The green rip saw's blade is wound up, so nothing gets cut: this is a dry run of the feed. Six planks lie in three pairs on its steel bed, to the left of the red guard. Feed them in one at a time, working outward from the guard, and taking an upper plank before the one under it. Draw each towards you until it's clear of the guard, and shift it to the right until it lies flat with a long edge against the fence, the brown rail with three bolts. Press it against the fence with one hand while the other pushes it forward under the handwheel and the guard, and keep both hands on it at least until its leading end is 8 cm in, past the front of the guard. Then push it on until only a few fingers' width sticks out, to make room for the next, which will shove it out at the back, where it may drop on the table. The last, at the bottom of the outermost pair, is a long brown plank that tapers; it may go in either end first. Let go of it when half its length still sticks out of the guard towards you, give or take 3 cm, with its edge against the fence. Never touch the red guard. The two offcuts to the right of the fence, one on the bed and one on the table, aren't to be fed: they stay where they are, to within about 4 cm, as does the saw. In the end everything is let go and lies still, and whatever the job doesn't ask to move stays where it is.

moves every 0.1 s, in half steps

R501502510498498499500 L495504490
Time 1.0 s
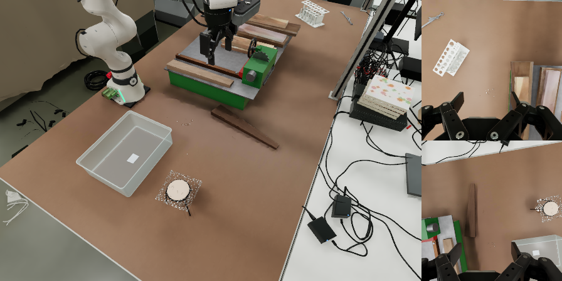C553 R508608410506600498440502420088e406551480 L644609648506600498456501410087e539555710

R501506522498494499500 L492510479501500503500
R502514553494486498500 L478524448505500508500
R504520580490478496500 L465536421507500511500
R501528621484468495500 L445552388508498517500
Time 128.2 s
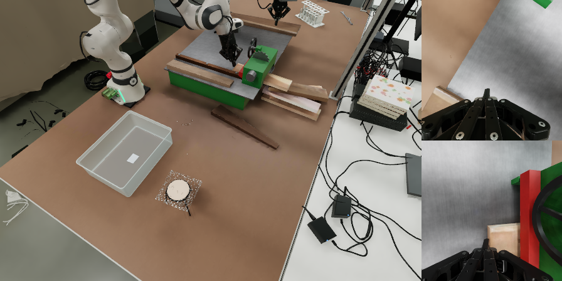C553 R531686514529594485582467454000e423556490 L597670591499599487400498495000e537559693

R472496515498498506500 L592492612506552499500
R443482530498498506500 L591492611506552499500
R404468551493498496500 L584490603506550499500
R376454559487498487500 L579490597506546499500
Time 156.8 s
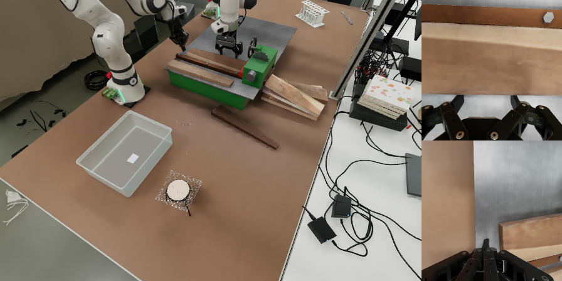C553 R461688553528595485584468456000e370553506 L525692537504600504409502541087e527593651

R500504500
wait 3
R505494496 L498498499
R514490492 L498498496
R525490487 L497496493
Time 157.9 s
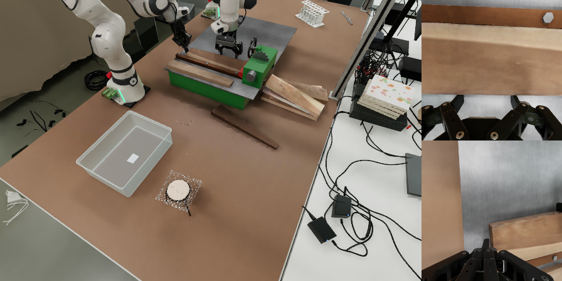C553 R466688550529594485583467454000e373552508 L525692537504600504409502541087e527593651

R549500482 L498494492
R556496474 L500494493
R566494471 L498496492
R567492469 L498498492
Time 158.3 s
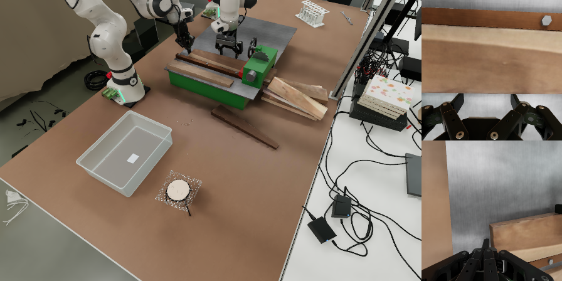C553 R471689547529595485583467455000e377552508 L525691537504600503409503541087e527593651

R570492468 L500498493
R567490469 L497502493499500502500
R567490469 L497506493
R567490469 L494508491
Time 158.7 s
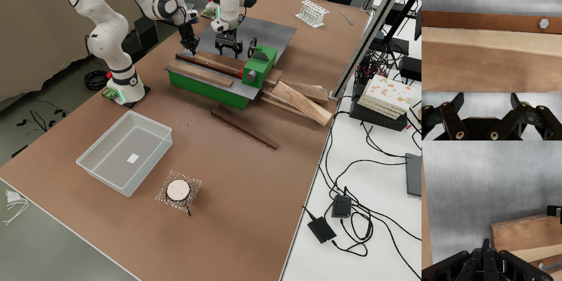C553 R478689543528595485583468455000e383551509 L524690536504600503409502541087e527593651

R566492471 L496508491
R566490471 L496508491
R565490472 L501510491
R554488478 L501510491
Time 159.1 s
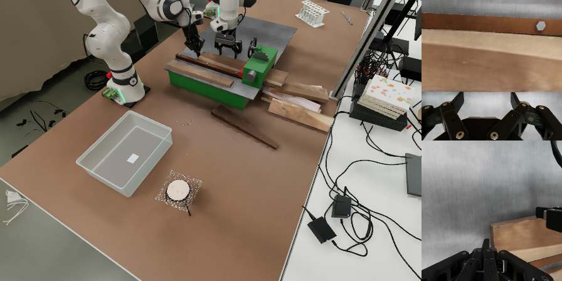C553 R484689540528595484583468455000e388551508 L523689536504600503409502541087e527593651

R549490479 L501512491
R544490483 L501512491
R543490484 L501512491
R543490484 L501512491
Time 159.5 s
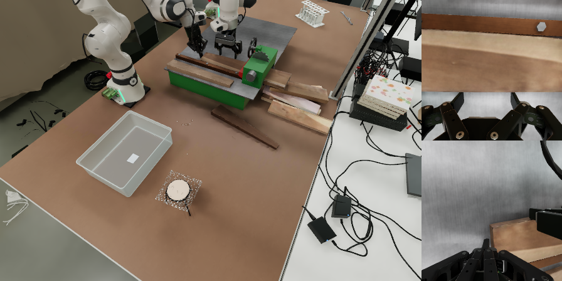C553 R487689538528595485583468455000e392551508 L523690536504600503409502541087e527594651

R538490484 L501510491
R538490484 L498508492
R539488482 L500506493
R538488481 L500504493
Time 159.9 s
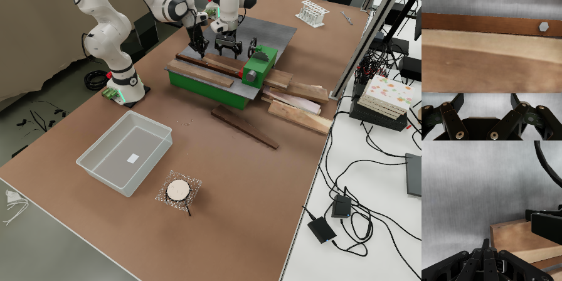C553 R489689538528595485583468455000e394551507 L524690536503600503409502541087e527595650

R535488482 L500504493
R531488484 L500502493
R527488484 L499502494
R526488485 L502500497
R500500500500500500500 L500500500
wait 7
R493494503 L505496510
R486488508 L511492521
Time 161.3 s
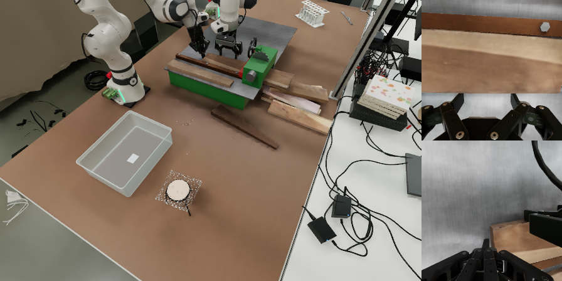C553 R490689538528595485583469455000e394551507 L524691536503600503409502541087e527595650

R469468519 L517480537
R452450527 L522468552
R436422531 L525436580
R423400529494498498500 L529410604
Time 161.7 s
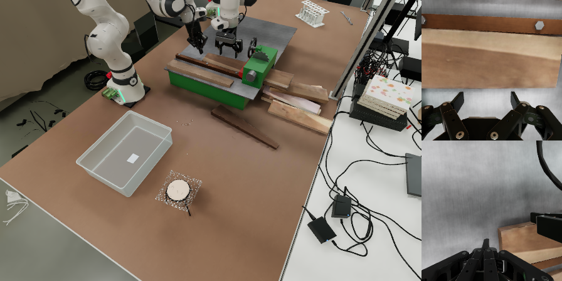C553 R486684543526596488583471453000e387551507 L524687537503600501409502542087e527590654

R418388529492498497540 L530390625
R416384528492498497540 L531382638506498499500
R424398523494498498540 L530396637507498497500
R432412518497498501540 L527412633508498498500
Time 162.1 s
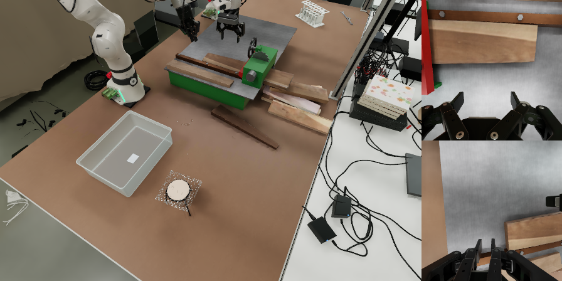C553 R476669549529595485583468454025e368553504 L526669547502600499409503542087e528576665

R448436512499498502540 L525442618508498498500
R457456508500498504540 L522464604510498499500
R467476503498498506540 L520486584511496497500
R473488502500498507539 L518500568510496499500
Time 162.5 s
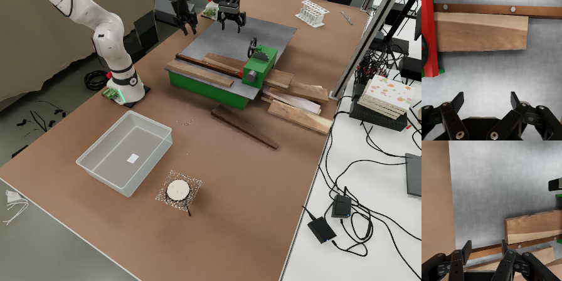C553 R473663550531594485582466454062e360555501 L527662554503600499409503542087e527569672

R476494501500498507530 L518504558510496499500
R477496502500498507521 L516506553510496499500
R477496502500498507512 L518502549508496498500
R477496502500498507500 L517500548508496498500
